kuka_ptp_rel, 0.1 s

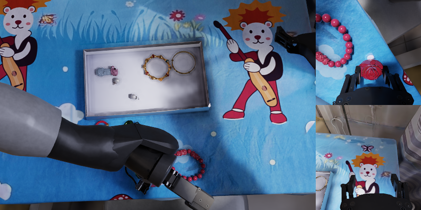R joints -5 20 -1 -124 26 60 -10, 476 -239 213, 82 8 -56, 12 -99 3, 72. L joints -78 23 127 -115 -23 53 -30, 207 70 13, 0 -1 -100, -82 57 0, 42. Camera 115 59 906, 29 -1 -96, -3 -100 0

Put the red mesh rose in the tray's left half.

L: PTP_REL {A1 -0.53, A2 0.30, A3 -0.14, A4 -0.64, A5 -0.10, A6 0.07, A7 -0.28}
L: GRIP(35.8)
